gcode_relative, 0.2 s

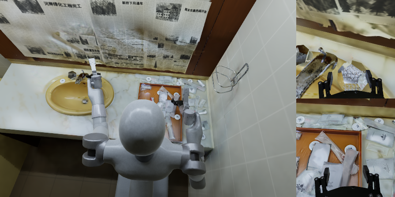R 458 -212 118, 78 14 -61, 15 -99 -2, 71. L 630 473 96, 65 44 -62, 43 -89 -17, 71. Camera -127 -16 1193, 47 2 -88, 9 -100 2

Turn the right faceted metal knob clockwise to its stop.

T2 G91 G1 X-1.1 Y6.2 Z-8.7
